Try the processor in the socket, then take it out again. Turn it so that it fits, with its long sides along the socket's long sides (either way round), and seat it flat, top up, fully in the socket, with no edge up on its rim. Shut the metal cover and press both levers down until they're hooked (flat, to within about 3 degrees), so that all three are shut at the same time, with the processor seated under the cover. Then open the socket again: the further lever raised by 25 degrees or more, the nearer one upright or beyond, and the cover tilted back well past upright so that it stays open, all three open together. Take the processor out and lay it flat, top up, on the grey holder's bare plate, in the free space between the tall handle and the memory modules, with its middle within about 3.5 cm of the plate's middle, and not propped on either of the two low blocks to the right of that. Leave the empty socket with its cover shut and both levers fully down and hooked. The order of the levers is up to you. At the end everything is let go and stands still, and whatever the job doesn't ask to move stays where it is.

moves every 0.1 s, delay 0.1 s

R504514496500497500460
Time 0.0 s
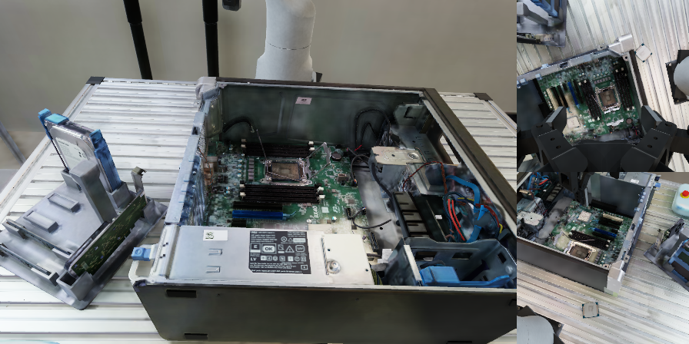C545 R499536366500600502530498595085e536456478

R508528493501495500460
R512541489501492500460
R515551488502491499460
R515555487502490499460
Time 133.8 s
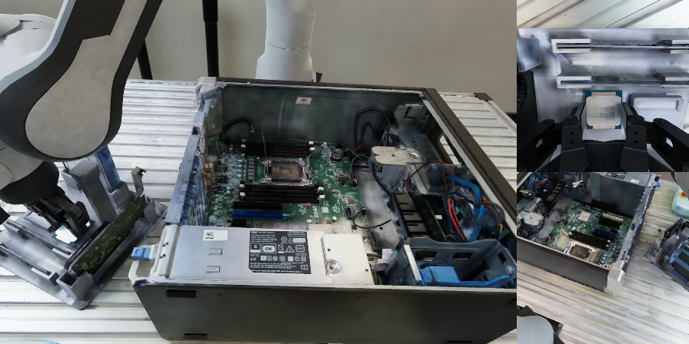C545 R430614328504599510408500539039e505483380

R502498501500500500509
R502498501500500500508
R502499502
R502500502
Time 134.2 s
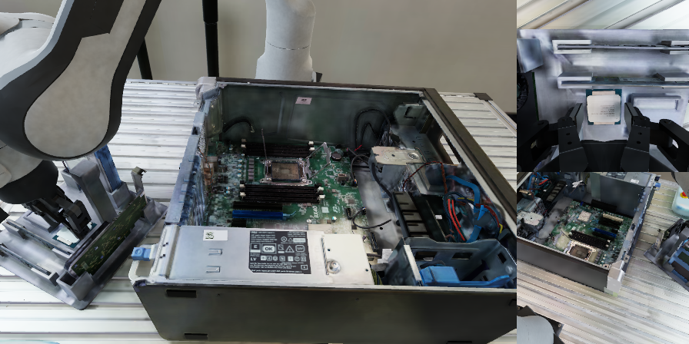C545 R430613328504599509408500539048e505482380

R502501503
R502501502
hold
hold
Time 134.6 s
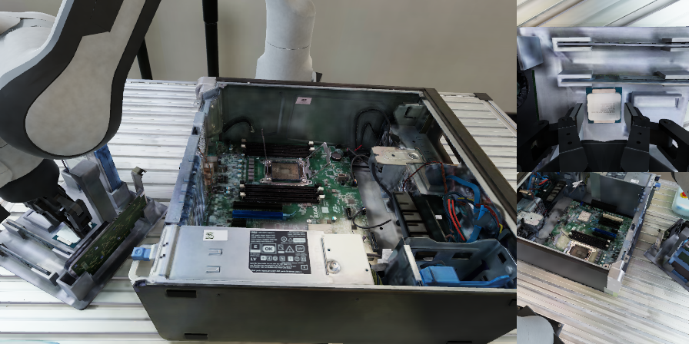C545 R431613329504599510408500539048e505482380

hold
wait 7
R499491500
R499483500
R499471501
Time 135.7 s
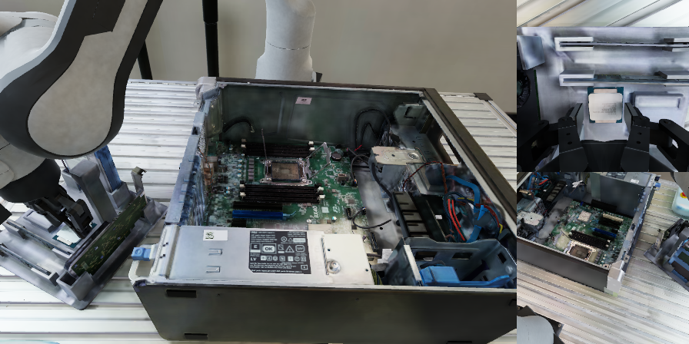C545 R431613328504599509408500539048e506481380

R500463502
R502447503
R505434504502503498500
R506425504502503498500
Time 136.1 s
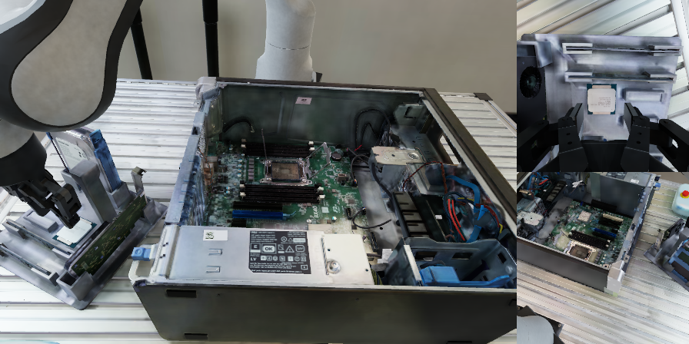C545 R429603327502600508407499537048e507476384

R507420505502503498500
R508420505501503498500
R508422506502503498500
R516431509502505498500
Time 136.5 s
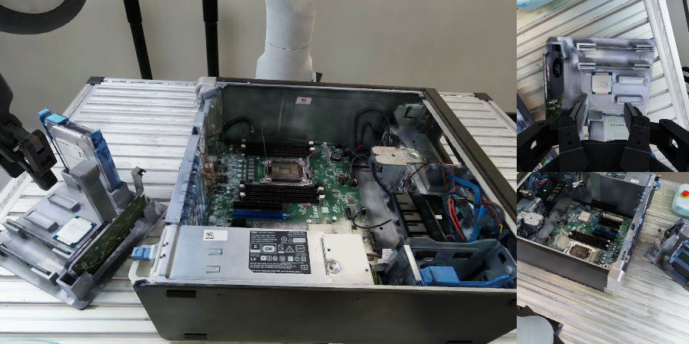C545 R430580327502600508407499537048e510467394

R523440511502507498500
R534459515502512499500
R543475519502516500500
R547487522502518500500
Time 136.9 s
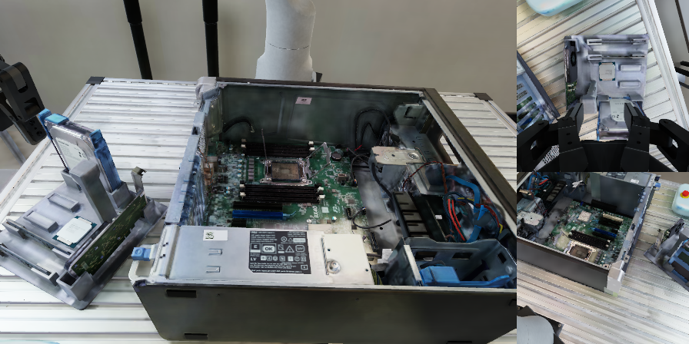C545 R435563329503600507409499542048e512459404

R550494524501519500500
R549496524500519500500
R548497524498519501500
R537497519498515500500
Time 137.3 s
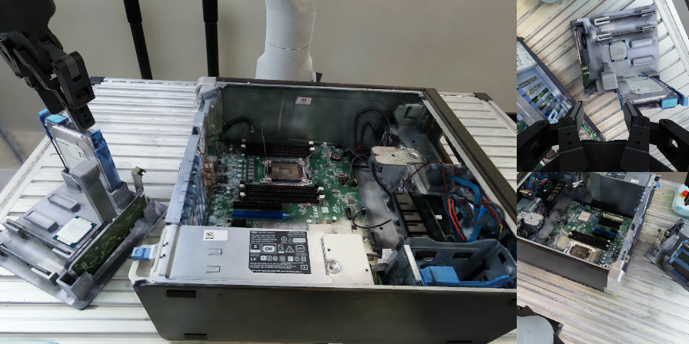C545 R449562334503599509417498556048e514453416

R537496519497516500500
R538496519497517501500
R541496519498518502500
R536496515498515501500
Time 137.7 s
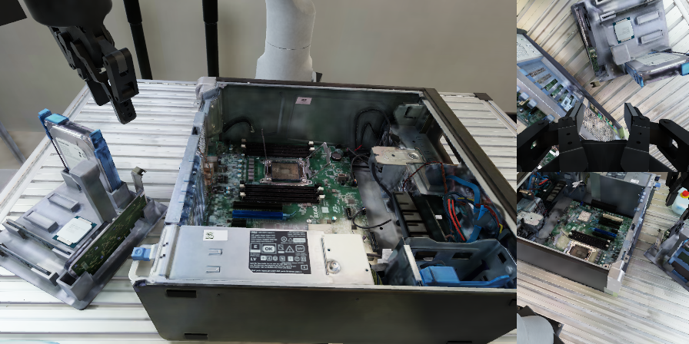C545 R461562339504600508426497567048e513450428

R538495515497515501500
R537495516497517501500
R540496518498518502500
R532496515498516502500
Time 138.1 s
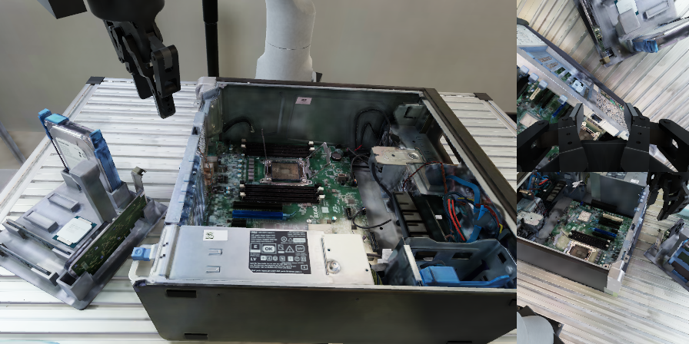C545 R473562344504600507435498576048e511448440

R533496516498516502500
R532496517498517502500
R535496519498519502500
R528496516498516502500e507502531
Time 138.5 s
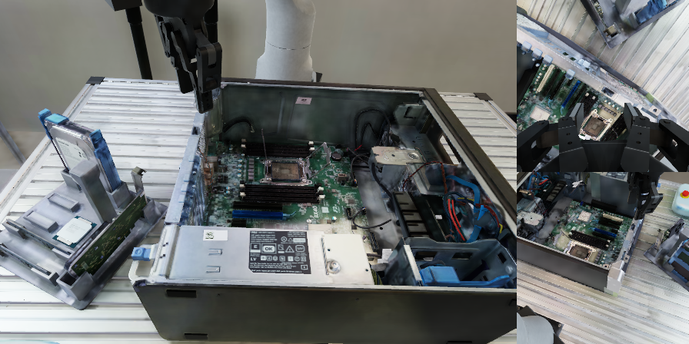C545 R485562348504600505446498584048e511448449

R529496517498516502500e508503531
R530496517498518503500
R534497518498519503500
R528497515498517502500
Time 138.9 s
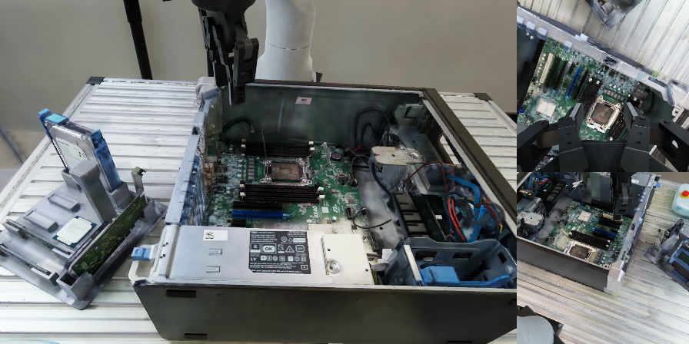C545 R497561352504600504457498590048e512449458

R529497516498517502500
R530497516498518502500
R535497517498519502500
R529497514498517501500
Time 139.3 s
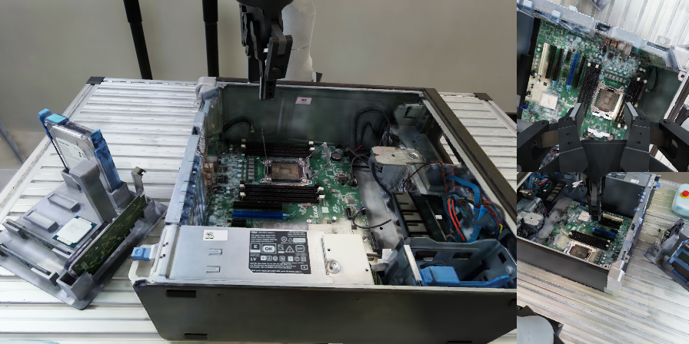C545 R508562357502600503470498595048e513451465

R531498514498518501500
R534499514498519500500
R539501515498521501500
R529500510498516500500
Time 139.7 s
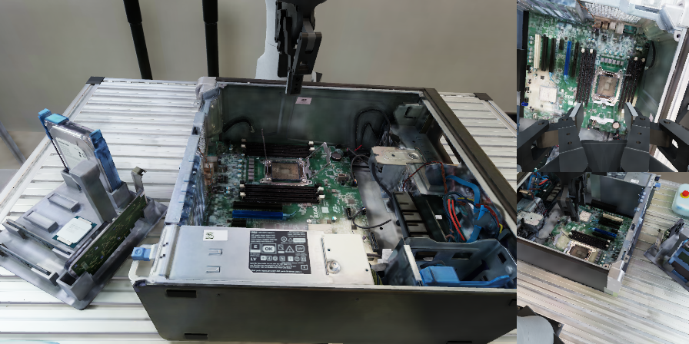C545 R518562362500600502483498599048e515452471

R529507509499514500500
R531513507499512499500
R530515505499511499500
R530523503500508499500
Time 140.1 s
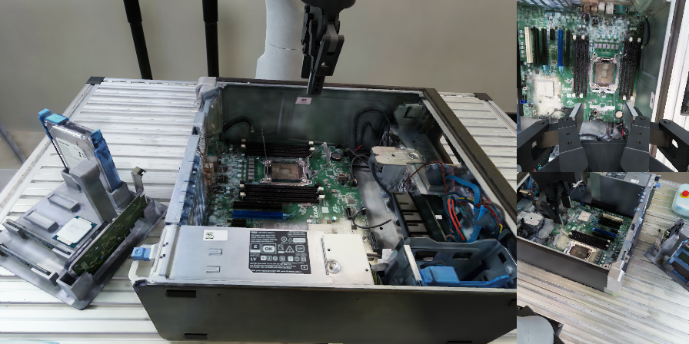C545 R527564365499600500494500600048e516453474

R529530501500507499500
R524530499501506499500
R524536497502505500500
R525539496502505500500
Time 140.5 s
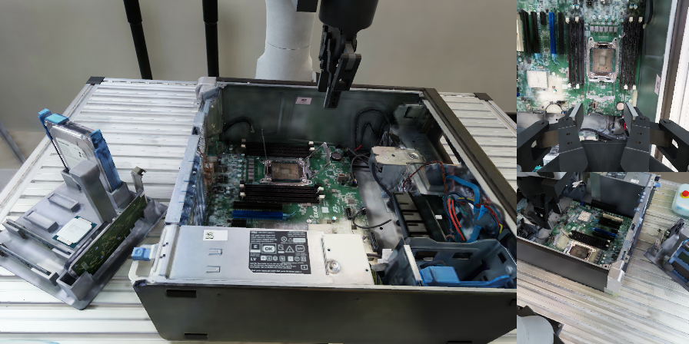C545 R535572367500600498496502600048e516452470

R523537494502504500500
R523541494502504500500
R521542494503504500500
R517536494503505499500
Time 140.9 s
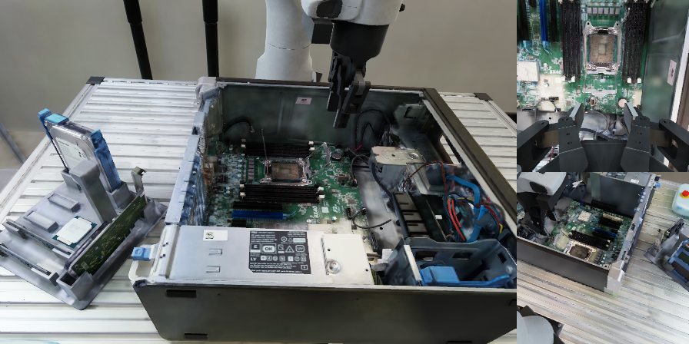C545 R542582367500600498496502600048e519449460

R512534494503505500500
R508531493502505500500
R506529493502504500500
R505522493502504500500
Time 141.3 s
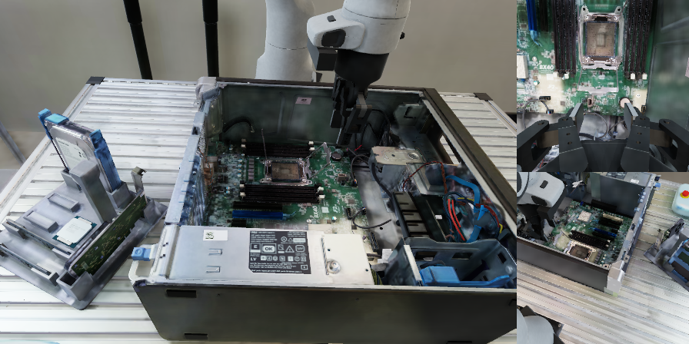C545 R544591367500600498497502600048e522447449

R504520494502504500500
R504517493502504500500
R504516493501504499500
R504515493501504499500
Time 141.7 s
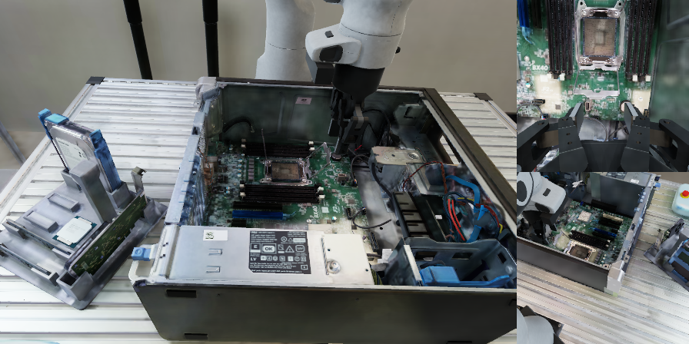C545 R545595368500600499496501600048e524447442

R503515493501504500500
R502515493502504500500
R502515493502504500500
R502512493502504500500
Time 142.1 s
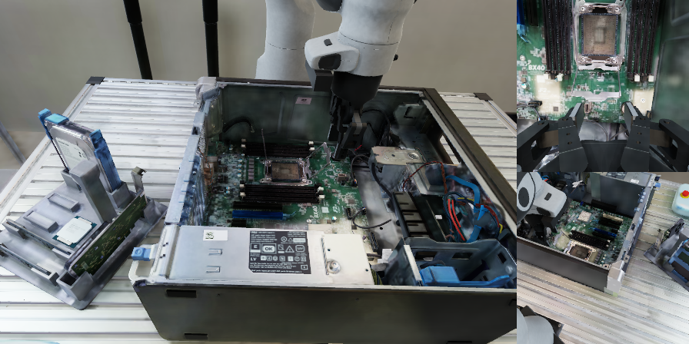C545 R545598368500600499497501600048e525447438

R502509492501504500500
R503507491501504500500
R503505491501504500500
R503504491501504500500
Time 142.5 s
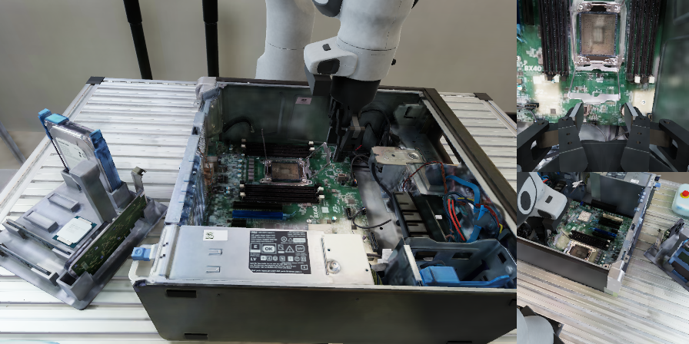C545 R545600368500600499497501600048e526448435

R503504491501504500500
R502504492501504500500
R502504495
R501503497
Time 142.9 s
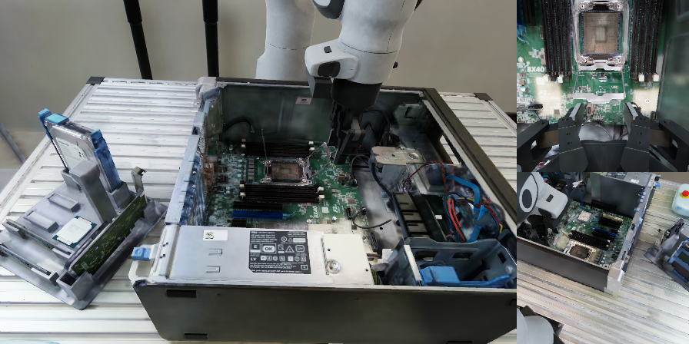C545 R545600366500600499499501600048e527448434

hold
hold
hold
R500498501
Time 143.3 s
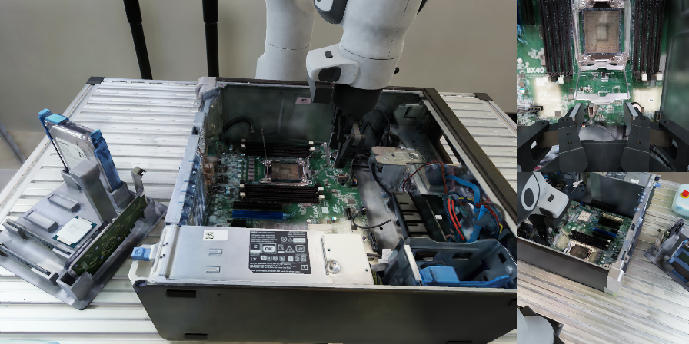C545 R545602365500600500501500600048e528448431

R500498501
R500498501
R500498501
R500498502
R500498502
R500498502
R493498502
R485497502
R478495502
R471493501
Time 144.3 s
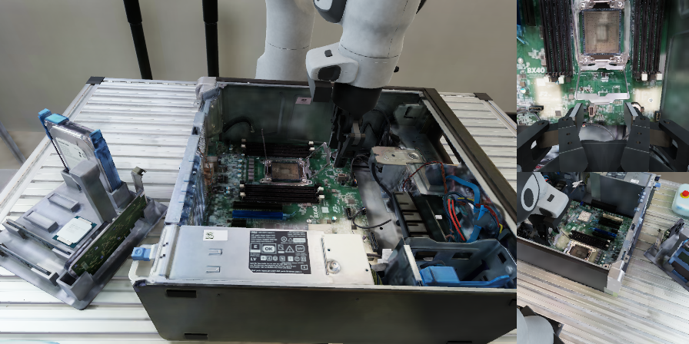C545 R545601365500600500501500600048e527448432

R467490501
R465488502501497500500
R464490503501496501500
R463492504502496501500
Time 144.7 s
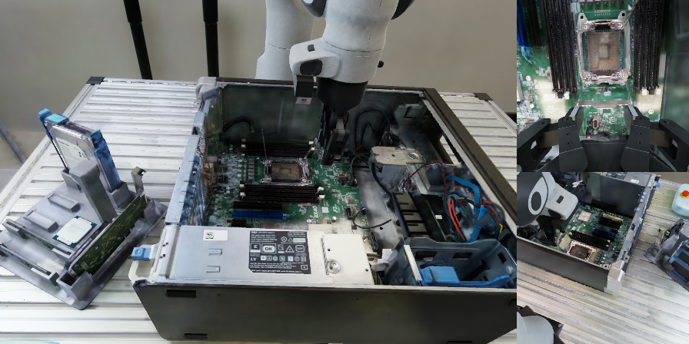C545 R538599365501600499503501600048e525448435

R464499505502496501500
R464505506502497501500
R467513506502497501500
R470518504502497501500
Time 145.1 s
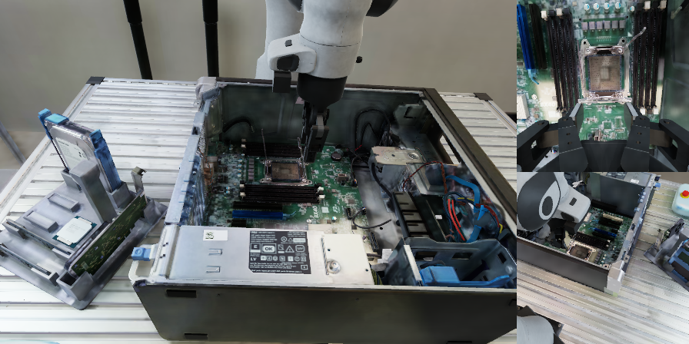C545 R530598365501600499503501600048e523447437

R474523502502496501500
R477527501502496501500
R480517500503496501460
R482506500504497501460
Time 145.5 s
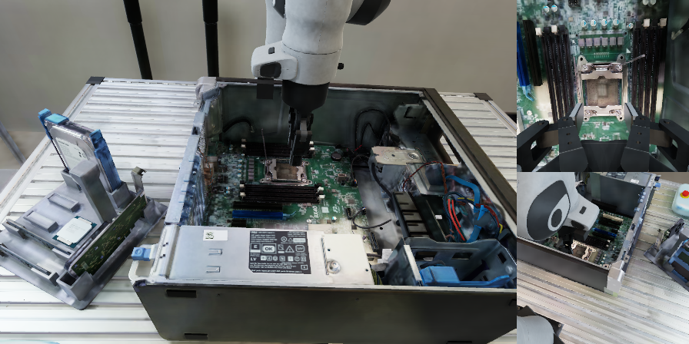C545 R524602366501600499503501600046e522448433

R483493497504497501460
R483485495505497501466
R483480496507497501475
R483477496507497501484
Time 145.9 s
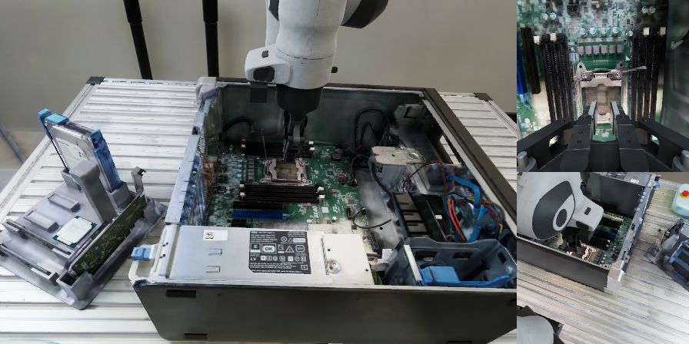C545 R522602366501600502503498600012e522448432

R477478498508497501493
R472480500509497500500
R460486503512497500500
R452490505513497500500
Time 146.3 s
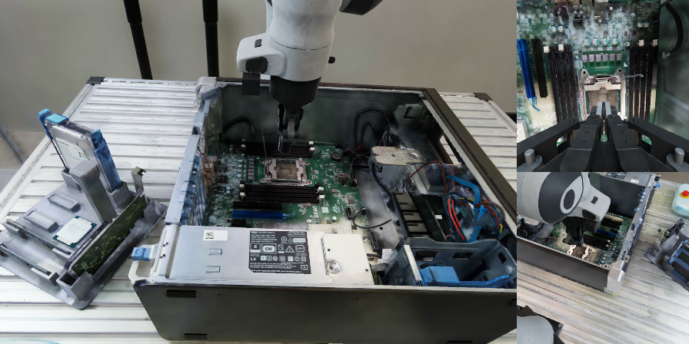C545 R519596365501600508503492600001e520448437

R447494506514497501499
R449497506514496501499
R457500506513496501499
R466503510512496501499
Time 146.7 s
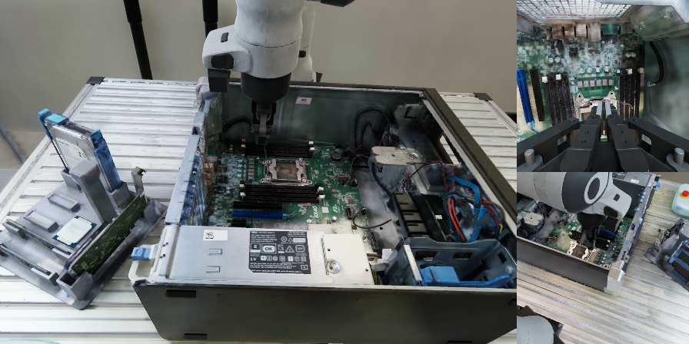C545 R507594366502599517503483598001e519448437

R473505514512496501499
R478505516511496501499
R482504516509496501499
R484503515508497501499
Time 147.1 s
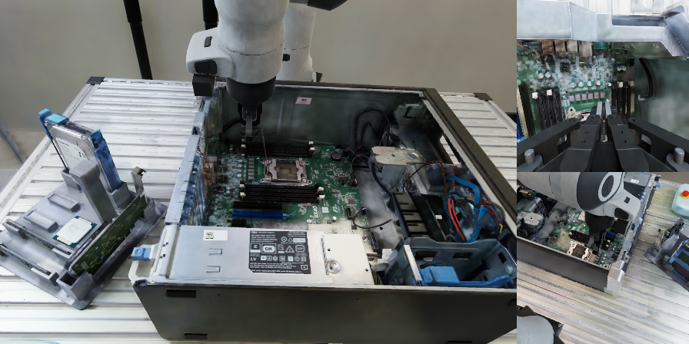C545 R503594369502597524503476597001e518448434

R486502514507497501499
R487502515507497501499
R487502515507497501499
R488503516506497501499
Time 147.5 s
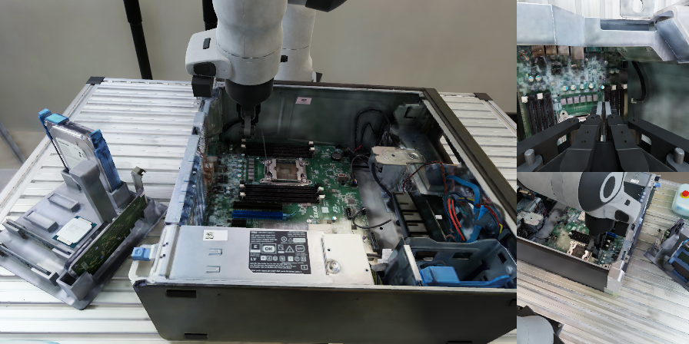C545 R502595371501596528502472596001e518448434

R488502513505498501499
R488502511505498501499
R488501509504498501499
R488501508504498501499
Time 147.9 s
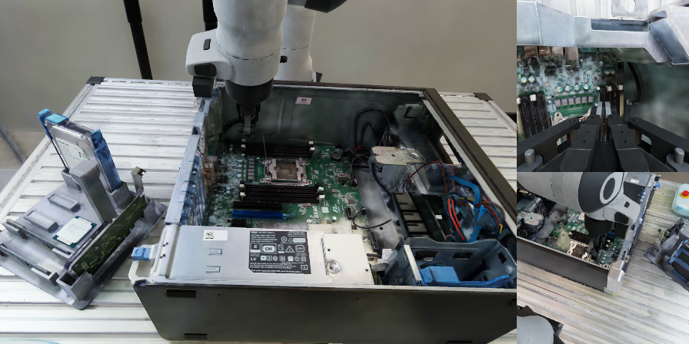C545 R502595373501596529502471596001e518448434

R489501508504498501499
R489501508504498501499
R490501506503498500499
R493501503
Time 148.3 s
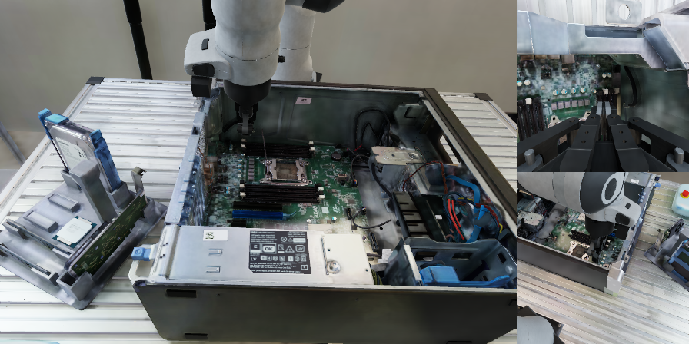C545 R501595374500595531501469595001e518448434

R496500501
R498500499
R499500498
R500500497
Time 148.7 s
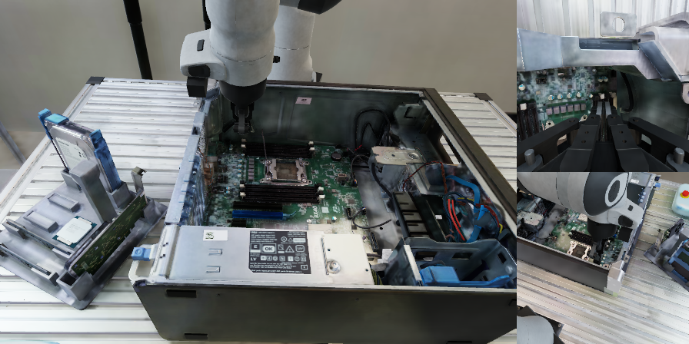C545 R499595375500595532500468595001e518448433

hold
hold
hold
hold
